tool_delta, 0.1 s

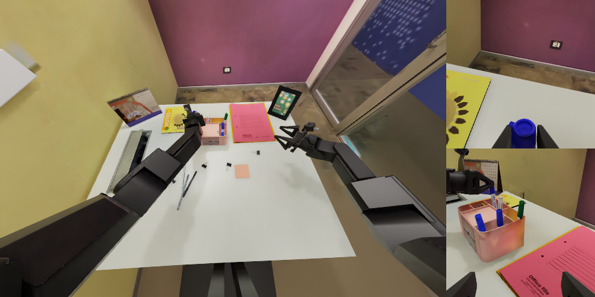R 258 462 349, -82 7 57, 57 0 82, 60. L -160 506 516, -13 21 97, 97 -16 16, 17. Base. Camera 661, 0 87 50, 100 0 0

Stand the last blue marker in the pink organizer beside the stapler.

R500500500500500500501 L480495502501499501485 B500500500
